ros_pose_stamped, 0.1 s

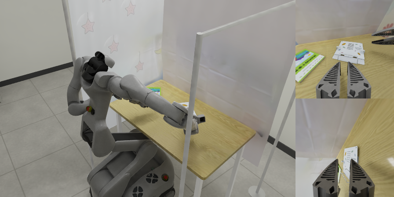R 525 -190 106, 63 69 -36, -9 -39 -92, 48. L 414 33 74, 79 -19 -58, -23 -97 0, 29. Camera -561 -1200 1218, 48 67 -56, 81 -59 0
right_pose: {position: {x: 0.5249, y: -0.1900, z: 0.1062}, orientation: {x: -0.794, y: 0.220, z: -0.258, w: 0.505}}
right_gripper: {position: 0.0482}
left_pose: {position: {x: 0.4135, y: 0.0334, z: 0.0740}, orientation: {x: 0.883, y: -0.102, z: 0.454, w: 0.053}}
left_gripper: {position: 0.0289}

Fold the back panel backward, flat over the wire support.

finished: true
